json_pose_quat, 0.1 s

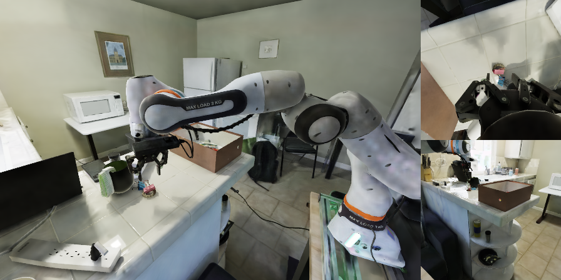R 703 354 91, 6 3 -100, 40 92 5, 63. Camera 262 676 471, 45 -79 -42, -86 -51 2
{"arm": {"position": [0.703, 0.354, 0.091], "rotation": [0.025, 0.205, 0.978, 0.021], "gripper": 0.063}}

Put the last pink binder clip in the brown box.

{"arm": {"position": [0.713, 0.356, 0.056], "rotation": [0.050, 0.242, 0.969, -0.005]}}
